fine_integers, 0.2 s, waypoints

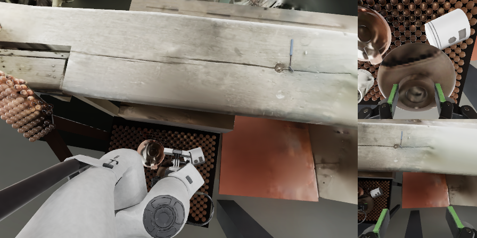R 346 -412 707, 46 -1 -89, -3 -100 0, 91. L 284 2 148, 2 -1 -100, -7 -100 1, 63. Camera 384 -21 800, 19 3 -98, 4 -100 -2
34558,-41230,70670,30501,-406,7349,9080,28408,209,14832,31320,-1172,309,6292

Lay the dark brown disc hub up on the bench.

34715,-38846,67621,30683,1992,6741,9080,32522,4040,24300,31372,-1429,144,2208
